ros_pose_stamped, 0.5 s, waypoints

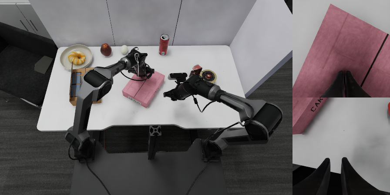R 212 -129 160, 23 18 -96, 15 -98 -15, 13. L 398 27 75, 20 -11 -97, -9 -99 9, 0. Camera -187 14 934, 46 -1 -89, 0 -100 1
right_pose: {position: {x: 0.2118, y: -0.1287, z: 0.1602}, orientation: {x: -0.987, y: -0.065, z: -0.122, w: 0.086}}
right_gripper: {position: 0.0129}
left_pose: {position: {x: 0.3975, y: 0.0272, z: 0.0748}, orientation: {x: 0.993, y: -0.039, z: 0.102, w: 0.050}}
left_gripper: {position: 0.0000}

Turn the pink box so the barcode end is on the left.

right_pose: {position: {x: 0.2320, y: -0.0738, z: 0.1352}, orientation: {x: -0.987, y: -0.060, z: -0.117, w: 0.090}}
right_gripper: {position: 0.0000}
left_pose: {position: {x: 0.4326, y: 0.0421, z: 0.1098}, orientation: {x: 0.993, y: -0.037, z: 0.098, w: 0.051}}
